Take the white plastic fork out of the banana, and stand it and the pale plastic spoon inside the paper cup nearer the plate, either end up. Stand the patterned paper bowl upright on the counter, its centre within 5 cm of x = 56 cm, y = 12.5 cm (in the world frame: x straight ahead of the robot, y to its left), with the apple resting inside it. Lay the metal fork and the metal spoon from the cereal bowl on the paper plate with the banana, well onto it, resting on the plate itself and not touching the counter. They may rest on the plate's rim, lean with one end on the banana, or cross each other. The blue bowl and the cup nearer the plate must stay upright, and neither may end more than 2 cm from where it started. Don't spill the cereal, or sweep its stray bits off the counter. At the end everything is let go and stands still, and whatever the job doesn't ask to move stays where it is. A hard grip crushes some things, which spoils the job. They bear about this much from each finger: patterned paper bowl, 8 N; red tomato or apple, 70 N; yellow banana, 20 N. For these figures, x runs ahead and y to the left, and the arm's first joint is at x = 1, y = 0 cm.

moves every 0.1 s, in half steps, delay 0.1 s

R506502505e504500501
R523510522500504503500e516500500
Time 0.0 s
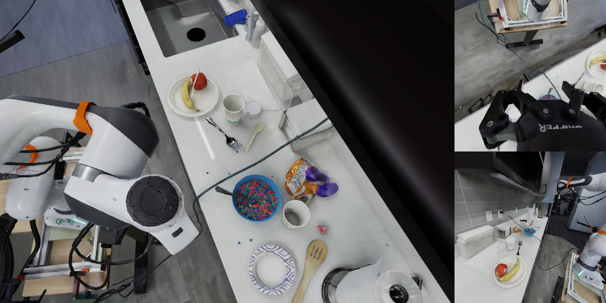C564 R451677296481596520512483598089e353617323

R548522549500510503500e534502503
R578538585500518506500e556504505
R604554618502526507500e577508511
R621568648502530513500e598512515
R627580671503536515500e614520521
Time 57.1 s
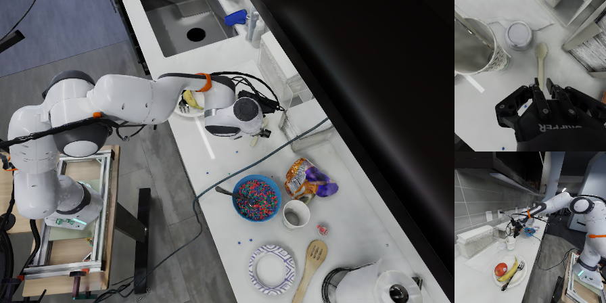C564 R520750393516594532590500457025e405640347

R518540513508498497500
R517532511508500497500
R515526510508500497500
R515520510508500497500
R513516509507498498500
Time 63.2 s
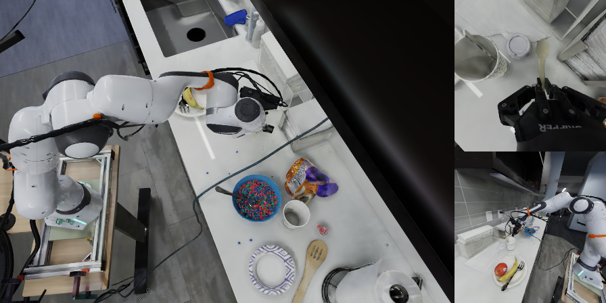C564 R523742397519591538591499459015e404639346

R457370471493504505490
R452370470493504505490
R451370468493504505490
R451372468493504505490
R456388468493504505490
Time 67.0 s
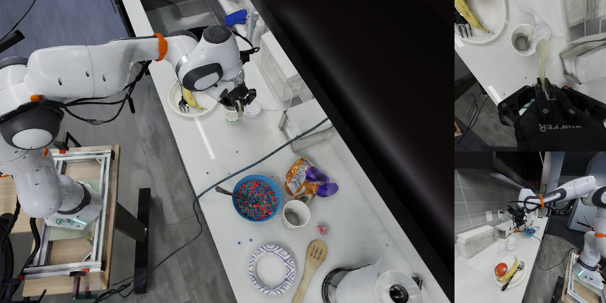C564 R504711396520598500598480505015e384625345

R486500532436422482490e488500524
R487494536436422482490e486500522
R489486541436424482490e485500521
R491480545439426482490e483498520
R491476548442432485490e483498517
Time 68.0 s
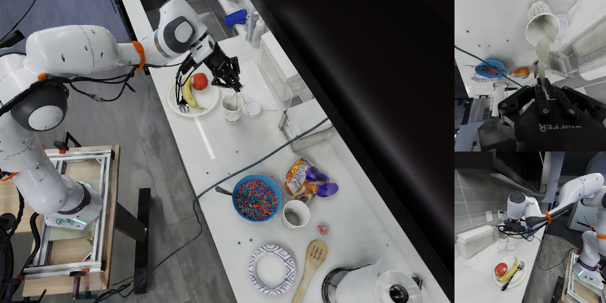C564 R504704412561572466555493583015e380627354

R488498511484482500490e491496498
R489502504490488502490
R489506501492490503490
R487508500493492505490
R487508500493492505490
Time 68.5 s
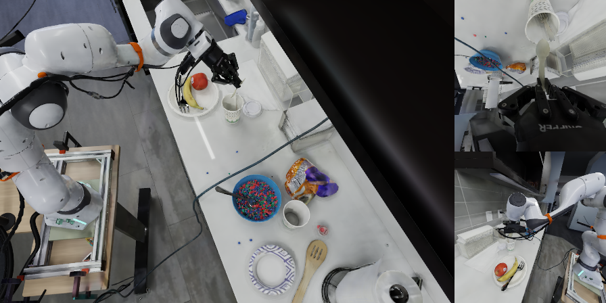C564 R504702415565568466549498587015e380627355

R489506501496494505490
R489502501
R492500501
R496498499
R497496497
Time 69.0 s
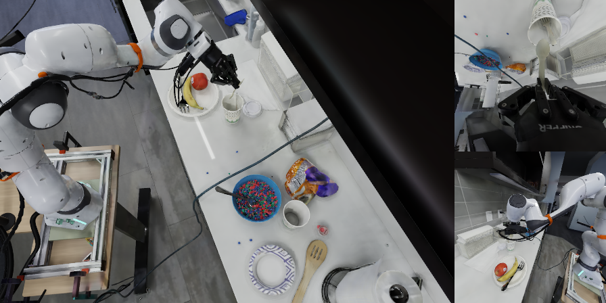C564 R503704415564568466546501589015e380627355

R498496496
R498496496
hold
hold
hold
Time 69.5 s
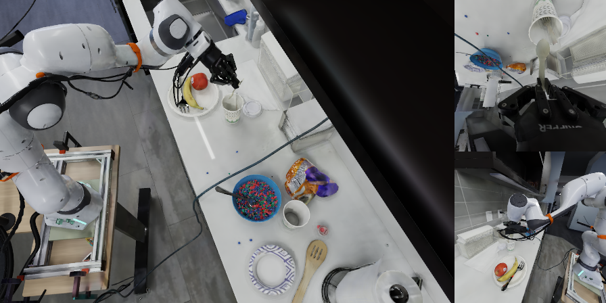C564 R502703414565568466546501589015e379626354

R500504503
R500504503
R500502503
R502502504
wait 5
R502524501
R503546500
R501572498
R504590498
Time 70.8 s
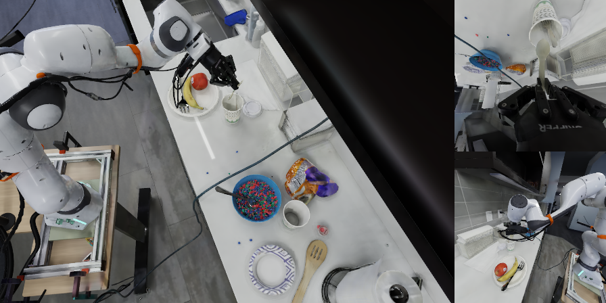C564 R502706414564569467545501589015e379626355

R507600498
R511602499500502494490
R513576500499502492490
R513560500499502492490
R513546500499502492490
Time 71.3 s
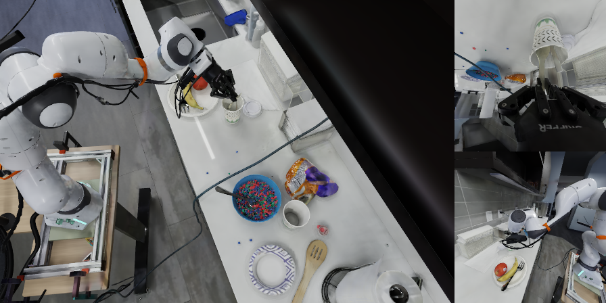C564 R501723414562571466546502589015e383629357

R513538500501502493490
R511536499501500493490
R511524499499500492490
R511514499499502492490
R511506499499502492490
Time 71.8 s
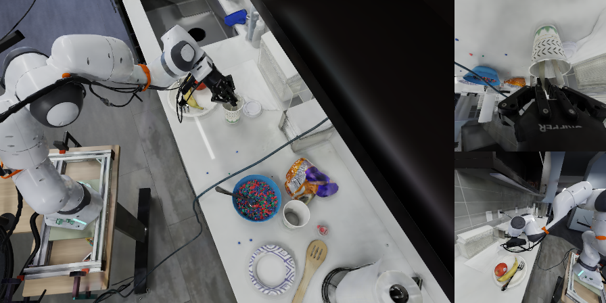C564 R501730414563570467546502589015e386631359

R510500501501502493490
R510502501498500493514
R510502501498500493511
R510504501500500494511
R507504501
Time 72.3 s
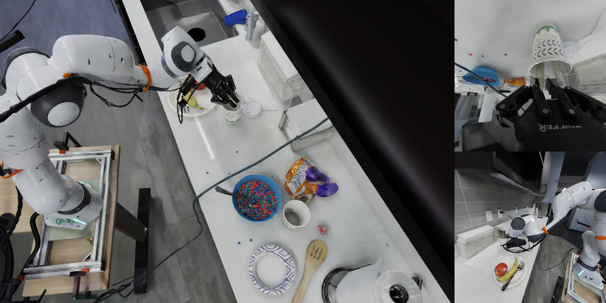C564 R502731414563570466546501589025e386631359

R507502501
R507502501
R498480506
R488460511
R478430510
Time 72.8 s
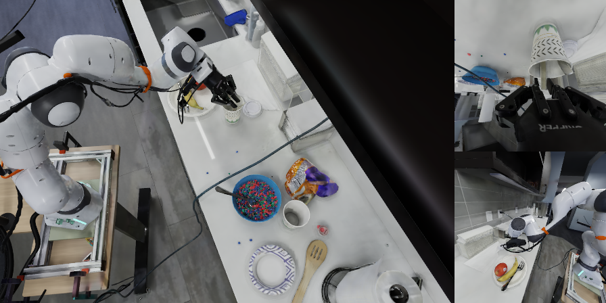C564 R502730414564569467546501589026e385631359

R472404508
R465374494
R456356484
R451346477496502505500
R447342473495502506500
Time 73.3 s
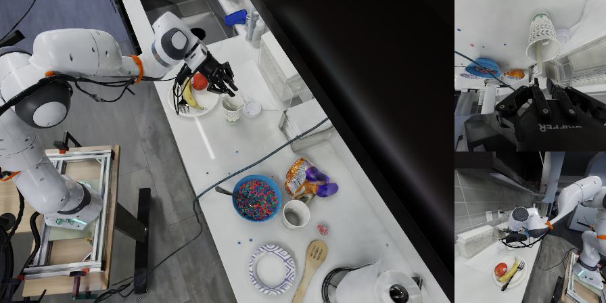C564 R499713416567567468545497589026e379627355

R445346472495502506500
R445350475496500507500
R452374480496500507500
R459396483496500507500
R468438488496500507500
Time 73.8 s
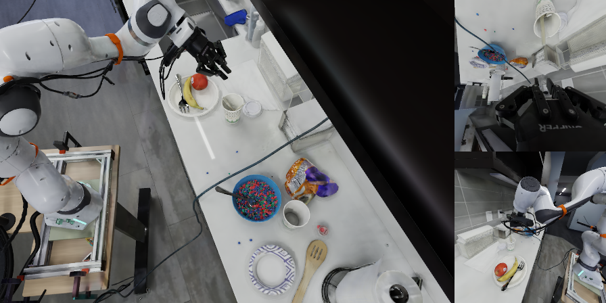C564 R493685413567567468546497589026e369621347

R477472493495500509500
R484492497495500509500
R486500498495502509500
R487500500496502507500
R487500500496500507500
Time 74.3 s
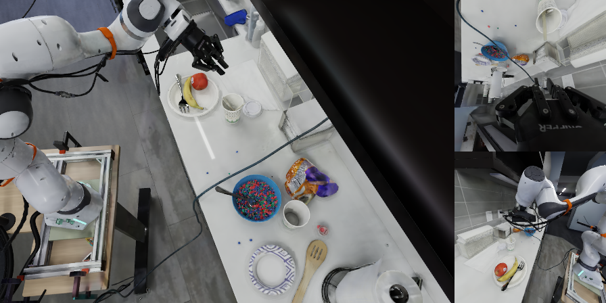C564 R491680411567567467546497589026e367620345

R490496502498500506500
R495496503
R499496502
hold
hold
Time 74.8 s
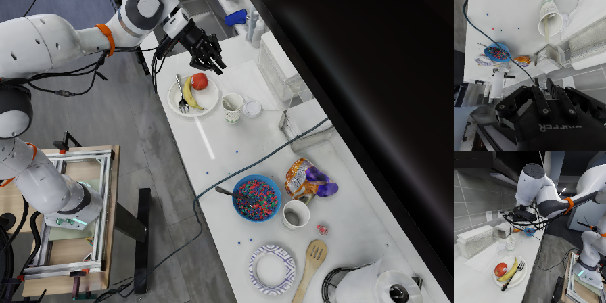C564 R489679411565568466546500589026e367620345

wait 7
R503502497499500502500e502500501
R506512487499502504500e504502501
R512526471498502512500e510502501
R519544453499504520500e516504500
R525560434499504528500e521506500
R529574422501506535500e528506498
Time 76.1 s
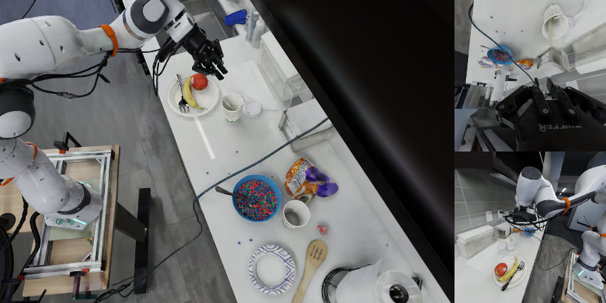C564 R491684407559572465548504588026e368620345

R531584411505506541500e534508497
R532592404511504543500e539510494
R533598397515504547500e545512491
R534602392521504547500e549514486
R534602389528504545500e551516483
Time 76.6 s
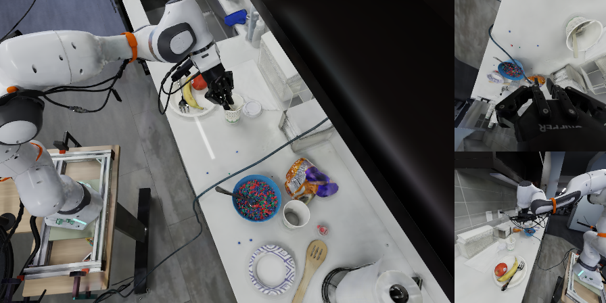C564 R495701388533588466550515585026e375622344

R532600388535504543500e554516477
R533596384541504538500e554518470
R536590378547504532500e555520463
R540584373552506526500e553520456
R542576368554508517500e553522450
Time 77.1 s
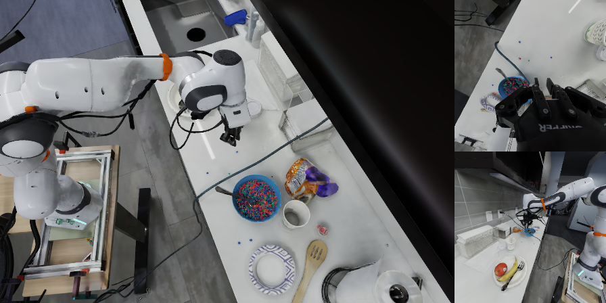C564 R499720364504599488550508586026e385625338

R544568362556512508500e550524445
R548560354557514498500e545524438
R549552347556518490500e541524433
R551546338552520482500e535526428
R549540329548522475500e530526425
